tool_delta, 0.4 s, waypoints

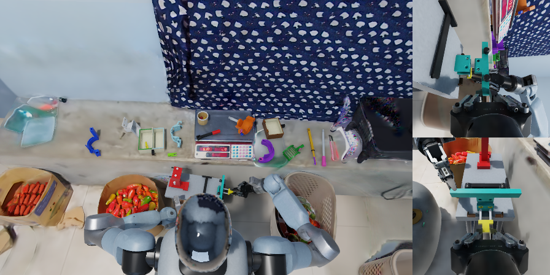R 150 1408 482, -64 76 10, 16 0 99, 16. L 69 1351 425, 92 14 36, 16 -99 -2, 17. Camera 1334, 0 85 52, 100 0 0

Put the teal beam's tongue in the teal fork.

R500500500500500500484 L503497500499500500483
